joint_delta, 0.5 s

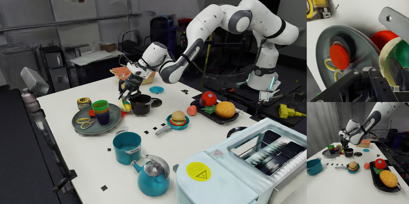R joints -15 59 -9 -76 -4 171 -67, 809 -323 92, 51 -31 -80, -64 49 -60, 22. Camera 1254 546 622, -52 -69 -50, -80 60 -1

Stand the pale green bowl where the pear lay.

R496501504502499496498501
